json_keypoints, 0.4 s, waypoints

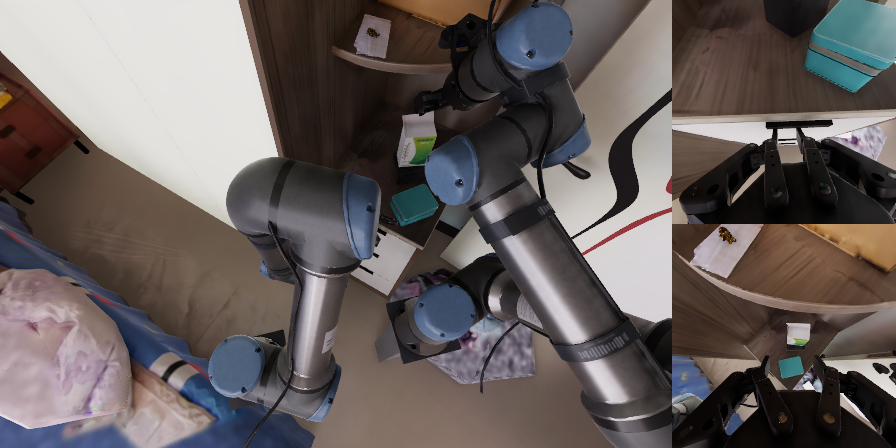R 375 -293 1103, 48 -2 -88, -3 -100 1, 69. L 330 -157 651, 42 -40 -81, -69 -72 0, 30. Camera -78 36 1648, 41 -10 -91, -24 -97 0
{"right": {"points": [317.3, -290.5, 1208.3, 376.6, -248.5, 1103.0, 374.0, -337.0, 1103.4]}, "left": {"points": [279.6, -109.1, 748.9, 312.5, -175.3, 651.1, 347.2, -139.4, 651.2]}}

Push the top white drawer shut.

{"right": {"points": [317.4, -290.5, 1208.2, 376.5, -248.7, 1102.9, 374.0, -336.7, 1103.4]}, "left": {"points": [263.4, -96.7, 736.6, 297.6, -161.2, 638.1, 334.5, -127.0, 641.4]}}
